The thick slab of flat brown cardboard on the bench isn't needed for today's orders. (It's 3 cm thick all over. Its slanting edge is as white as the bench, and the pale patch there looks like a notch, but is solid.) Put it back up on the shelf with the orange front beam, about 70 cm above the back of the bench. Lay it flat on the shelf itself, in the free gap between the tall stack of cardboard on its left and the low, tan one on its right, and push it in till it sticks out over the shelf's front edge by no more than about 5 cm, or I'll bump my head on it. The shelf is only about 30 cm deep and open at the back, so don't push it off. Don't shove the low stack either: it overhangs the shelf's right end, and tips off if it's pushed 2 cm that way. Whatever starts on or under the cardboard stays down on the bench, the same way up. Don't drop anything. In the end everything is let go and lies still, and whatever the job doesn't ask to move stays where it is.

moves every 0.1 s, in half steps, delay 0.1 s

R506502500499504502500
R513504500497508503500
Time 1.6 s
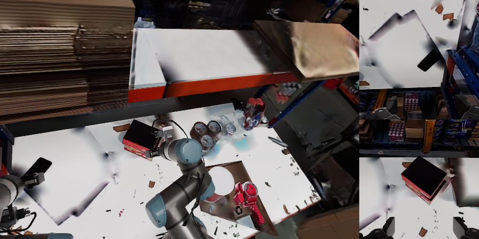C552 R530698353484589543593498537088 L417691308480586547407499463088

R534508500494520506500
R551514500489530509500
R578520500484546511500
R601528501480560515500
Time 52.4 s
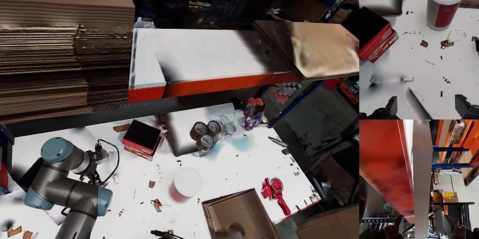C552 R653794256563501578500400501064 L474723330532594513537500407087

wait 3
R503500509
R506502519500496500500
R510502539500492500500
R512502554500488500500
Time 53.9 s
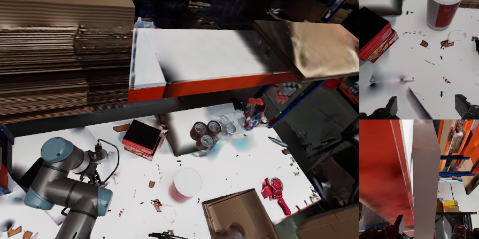C552 R656795268556500583500400500057 L474723330532594513537500407087

R499500504500500500460
R499500502500500500460
R499500502500500500472
R499500502500500500472
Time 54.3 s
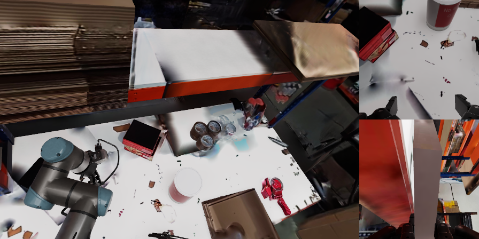C552 R656795268556500583500400500028 L474723330532594513537500407087

R500500500500500500472
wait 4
R500490500
R500480500
R500460500
R500440500
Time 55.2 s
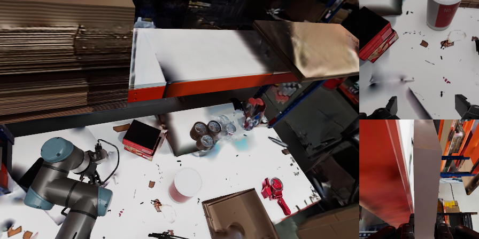C552 R656794268556500583500400500028 L474723330532594513537500407087

R500438500
R500440500
R500456500
R500472500
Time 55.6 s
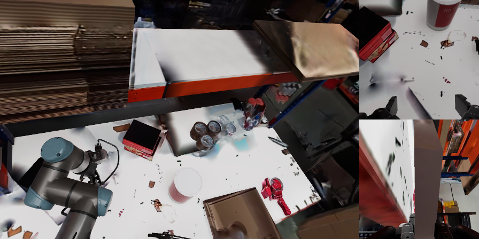C552 R656787268556500583500400500028 L474723330532594513537500407087

R500484500
R500490500
R500494500
R500496500
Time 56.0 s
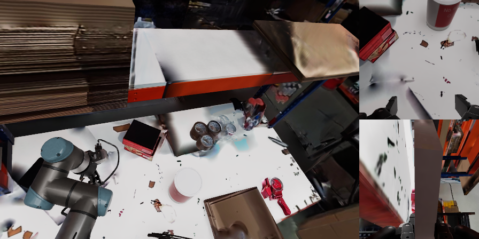C552 R656785268556500583500400500028 L474723330532594513537500407087

hold
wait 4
R504492501
R506484502
R510460508500504500490
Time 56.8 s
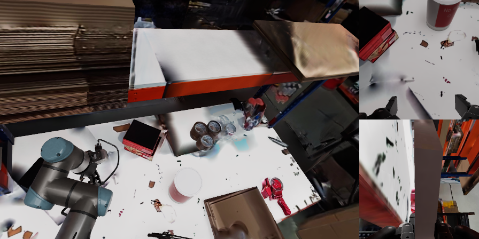C552 R656785268556500583500400500028 L474723330532594513537500407087

R517436512501506498490
R525402519503510499490
R530374525503512497490
R538342531505514497490
